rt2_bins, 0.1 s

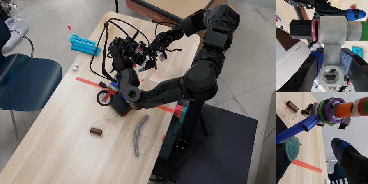R 305 -53 173, 31 95 -11, 52 -7 85, 43. L 329 -49 292, 1 -68 -73, 34 69 -64, 20. Camera -20 739 1240, 21 -52 -83, -93 -38 0

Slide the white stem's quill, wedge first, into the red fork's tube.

0 128 128 128 128 128 128 136 129 129 127 128 128 128 255
